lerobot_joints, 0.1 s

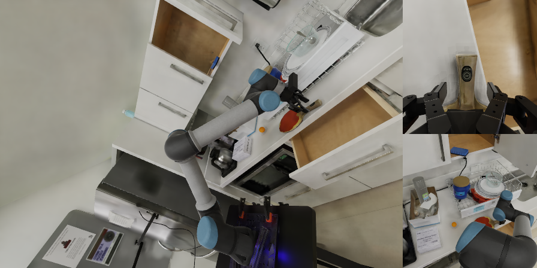R joints -218 -48 82 -124 -90 51, 639 -336 41, 0 0 -100, -100 -1 0, 60. Camera -5 -777 551, 49 86 -16, 30 -34 -89
{"j1.pos": -218.4, "j2.pos": -48.1, "j3.pos": 82.1, "j4.pos": -123.9, "j5.pos": -90.0, "j6.pos": 50.9, "grip.pos": 71}

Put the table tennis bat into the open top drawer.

{"j1.pos": -218.4, "j2.pos": -46.9, "j3.pos": 82.6, "j4.pos": -125.7, "j5.pos": -90.0, "j6.pos": 50.9, "grip.pos": 71}
